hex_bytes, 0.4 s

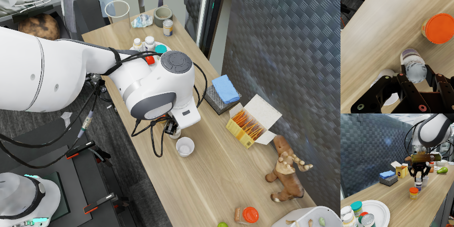R 17 736 316, 1 100 -1, 32 0 95, 39. Camera 813, 0 90 44, 100 0 0

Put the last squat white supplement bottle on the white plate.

8017FE7AC800800800FFF
